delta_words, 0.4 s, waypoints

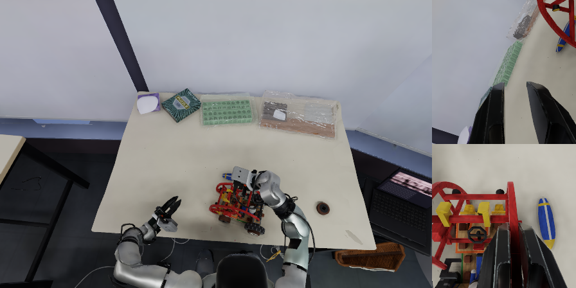R 75 839 277, -58 79 20, 31 -1 95, 7. L -152 870 225, 66 2 75, 40 84 -37, 19. Camera 1021, 0 88 48, 100 0 0

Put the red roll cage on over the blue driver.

R right 12 down 4 near 6 tipaway 1 ccw 1 tipleft 6 close 7 L right 0 tipaway 0 open 1
